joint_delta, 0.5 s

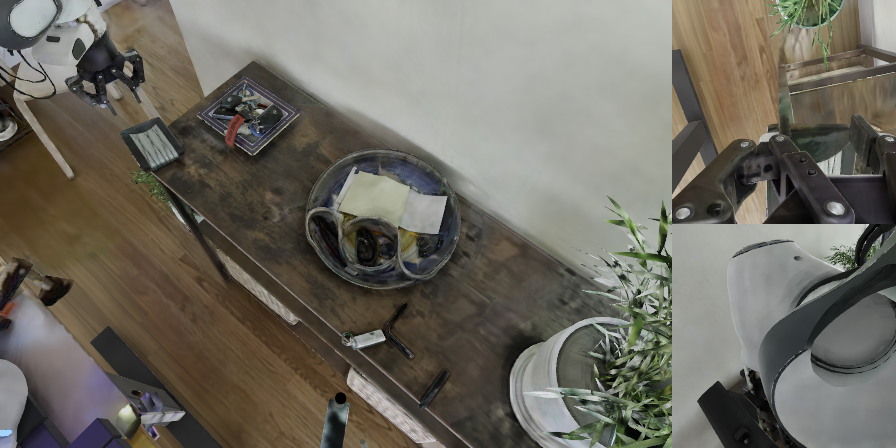R joints 62 27 -32 -123 22 144 117, 495 280 63, 0 -1 -100, 98 -22 0, 48. Camera 307 -437 728, 35 29 -89, 65 -76 1

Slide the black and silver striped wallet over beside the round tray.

R469539534515526526481499
